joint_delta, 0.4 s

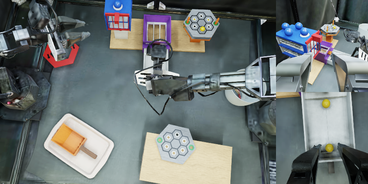R joints -1 27 3 -35 62 105, 113 -21 39, 50 1 -87, 2 -100 0, 28. L joints 30 -55 61 9 8 -9, 151 214 270, 49 -83 -27, -86 -51 0, 29. Camera -225 24 916, 29 2 -96, 10 -99 1

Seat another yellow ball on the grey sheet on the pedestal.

R499504501503497503483 L500500500500500500501
